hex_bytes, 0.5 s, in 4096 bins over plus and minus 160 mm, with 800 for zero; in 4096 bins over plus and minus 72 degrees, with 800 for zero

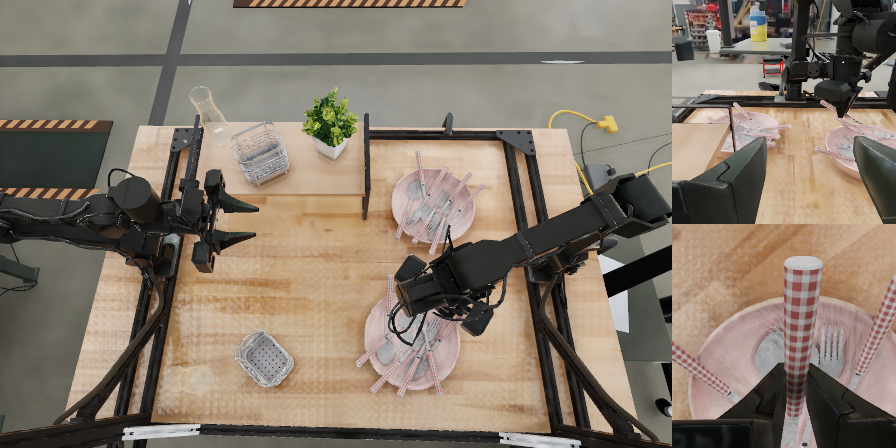R 185 807 156, -3 100 -1, 80 2 -60, 9. L -170 660 277, 99 12 -1, -1 -4 -100, 46. Camera 910, -2 92 38, 100 2 0

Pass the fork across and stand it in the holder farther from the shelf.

7EC38E3D4A2D7A42E2FFFB4083FA747F67C28186DE
